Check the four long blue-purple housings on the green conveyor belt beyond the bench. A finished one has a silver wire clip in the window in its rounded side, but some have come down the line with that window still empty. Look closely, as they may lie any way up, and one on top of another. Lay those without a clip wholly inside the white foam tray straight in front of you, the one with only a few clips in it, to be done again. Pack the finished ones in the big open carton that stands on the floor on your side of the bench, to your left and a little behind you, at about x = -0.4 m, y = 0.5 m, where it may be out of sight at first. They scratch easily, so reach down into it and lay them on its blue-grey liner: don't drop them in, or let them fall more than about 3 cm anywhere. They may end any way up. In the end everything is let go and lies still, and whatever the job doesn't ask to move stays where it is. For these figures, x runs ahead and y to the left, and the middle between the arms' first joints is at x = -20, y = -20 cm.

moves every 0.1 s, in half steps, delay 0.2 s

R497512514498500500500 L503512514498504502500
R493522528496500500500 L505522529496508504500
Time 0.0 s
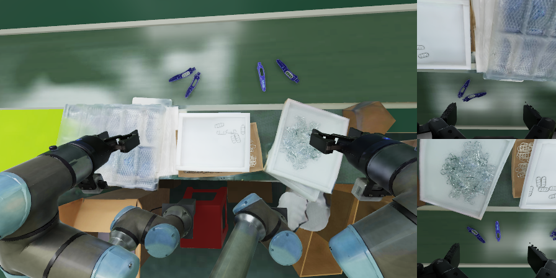C581 R569623269499588547400499499087 L425624269499589546400500498087

R486552563490498499500 L510552567491518509500
R482574587488496499500 L514572594487526513500
R478596612484494499500 L517594618485534515500
R475600616484496499500 L521596622483536514500
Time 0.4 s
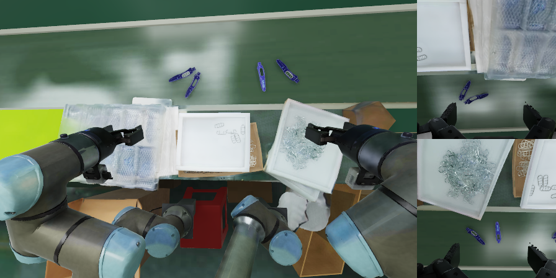C581 R569626274499589545400499499087 L426627274499590545400498502087

R475600620482496496500 L521598626485536513500
R475600622482496496500 L520598628483536512500
R475598622482494496500 L518598628483536512500
R475600622482496498500 L520598628483538512500
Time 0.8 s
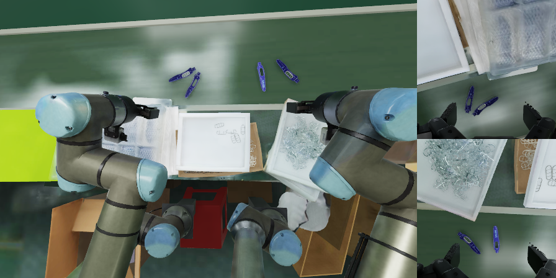C581 R564646297499594535400501496087 L430647298499594534404490528087

R475600620484496499500 L520598628483538510500
R475600620484496499500 L521598626483538509500
R475600620484494499500 L521598626483538507500
R475600622482494498500 L521600626483538507500
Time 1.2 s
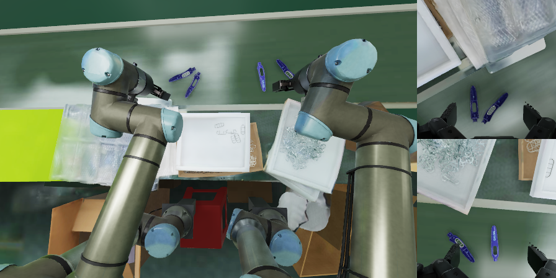C581 R559664319500597524400501493087 L434664321499597524415487550087

R475602620482496498500 L519600626483538507500
R473604620482496498500 L519600626483538507500
R476610612482496498500 L517608618484540505500
R476616608482494500500 L518614614484540503500
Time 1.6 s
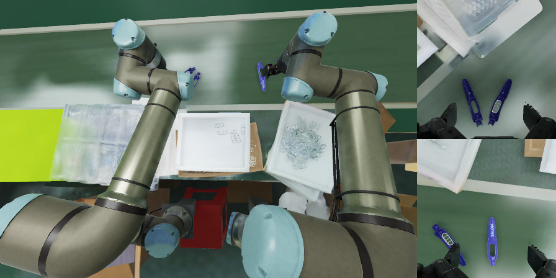C581 R555682340500599514401501489087 L438682344500599514430490570087

R482614585484496501500 L514614590484536503500
R486606567486496501500 L511608573486530501500
R493580533490498499500 L505582537490520501500
R494556518494498499500 L502558520494514499500
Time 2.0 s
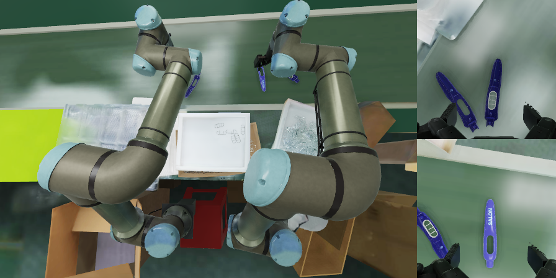C581 R551699357500600505401500486087 L441699362500600505446496584087

R498526502 L500526502496506500500
R498512502 L500512504
hold
hold
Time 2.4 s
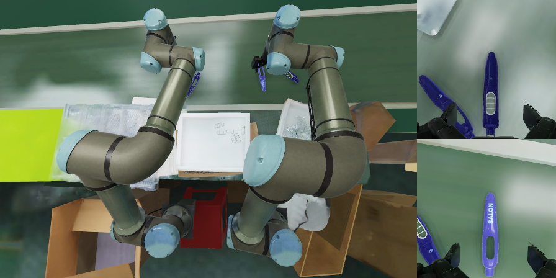C581 R551711361500600500401500486087 L442711366500600500456500590087

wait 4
R505516492 L488518497
R508532483 L478534494
R508562477 L472566493
R508576479 L476582494
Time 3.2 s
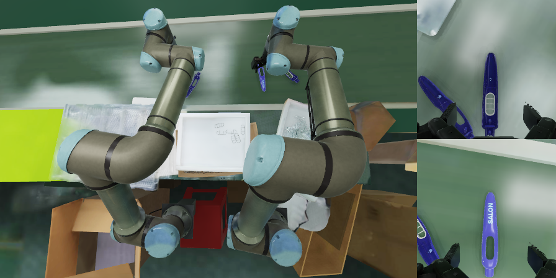C581 R551712361500600500401500485087 L440712366500600500455500590087

R505568488 L486576495
R505552492 L494554497
R502524498 L500524498
R502512498 L500512500
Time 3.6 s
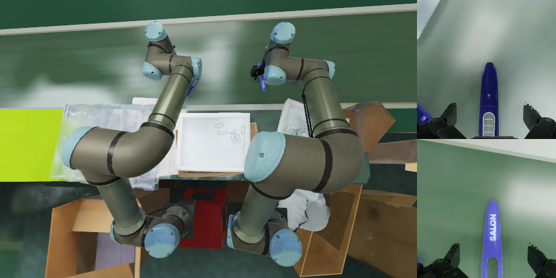C581 R551724358500600500401500485087 L437724366500600500455500590087

hold
hold
hold
hold
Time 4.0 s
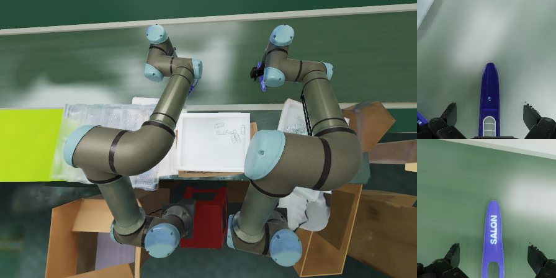C581 R551726358500600500401500485087 L437727365500600499455501590087

R502506498500502500460 L500506500502500500460
R502514498500502500460 L500512500502500500460
R500514498500500500460 L500512498500500500460
R500508498498500500460 L500506498500500500460
R500500500500500500460 L500502498500500500460
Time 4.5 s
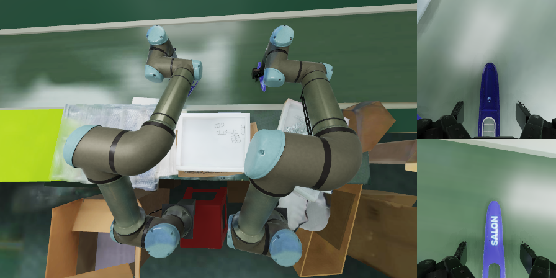C581 R552727358500600500401500486064 L437728366500600500455500590063

R500500500500500500460 L500500500500500500460
R500500500500500500468 L500498500500500500467
R498500498500500500473 L500498500500500500472
R498500498500500500473 L500500498500500500472
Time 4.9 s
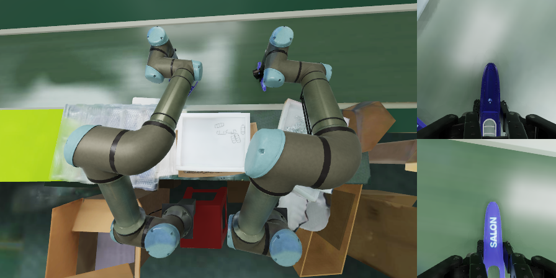C581 R552728358500600500401500486027 L437728365500600500455500590028

R500500500500500500473 L500500498500500500472
hold
hold
hold
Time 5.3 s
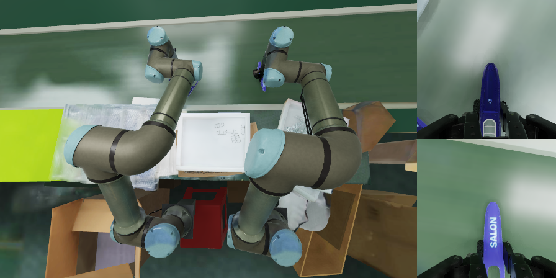C581 R552728358500600500401500486027 L437729365500600500455500590028

hold
R500484500 L500480500
R500466500 L500462502
R498420500 L500416500
R498382502 L500382500
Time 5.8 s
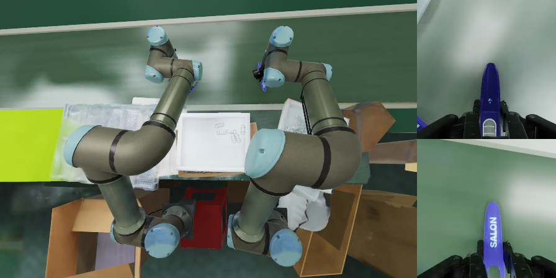C581 R552728358500600499401500486027 L437728365500600500455500590028

R487354489 L489354485500494500490
R474350476502502500490 L479352470500488500490
R445368447 L452372435500480500490
R426388429502506500490 L436392414500476500490
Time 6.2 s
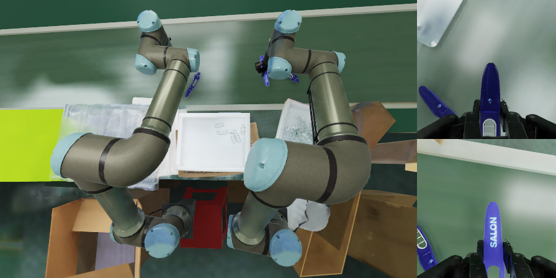C581 R551708356500600499401500486027 L436707364500600500454500589028

R404430405 L418438386500468500490
R397456396500506500490 L415464378500462500490
R392484390500504500490 L409490371500454500490
R391490392502506500490 L407494371500450500490
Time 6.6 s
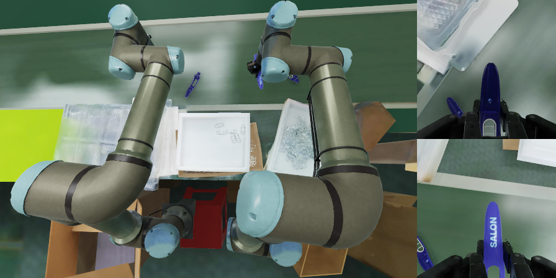C581 R538691343500600499401500489027 L424690348500600500440500580028

R392494390 L407498371500446500490
R390494390502506500490 L409498371500446500490
R390494390 L409498371500446500490
R391494392500506500490 L409498371500446500490
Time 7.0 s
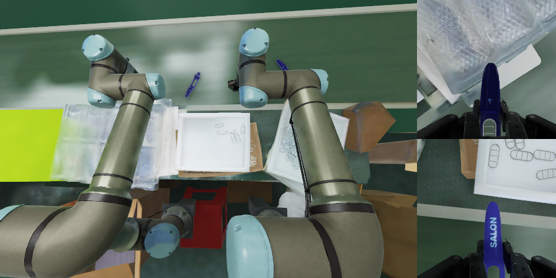C581 R518690323500600499400500491027 L408689324500600500418500558028

R392494390500506500490 L409498369502446500490
R392496390502506500490 L411500369500444500490
R392496388502506500490 L414500368500446500490
R392496388 L414500368500444500490
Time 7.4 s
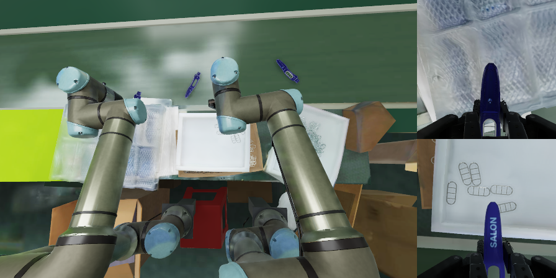C581 R499689303500600499400500495027 L392689301500600500404500527028

R392496390500506500490 L416500364500446502490
R392498390 L418500364500444502490
R399512396502504500490 L420500362500446500490
R406526403 L422500362500446500490
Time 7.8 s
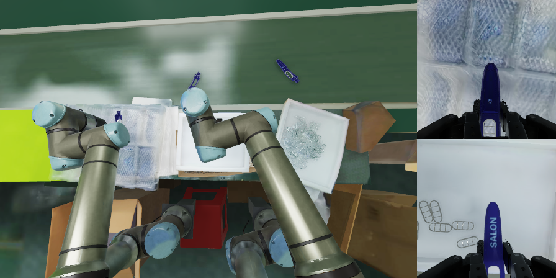C581 R479689283500600499400500498027 L376689277500600500400500493028

R434558432500502500490 L424500363500446500490
R456580456 L424500361500444500490
R484584480 L427502357500444500490
R491568489 L429502357500446500490
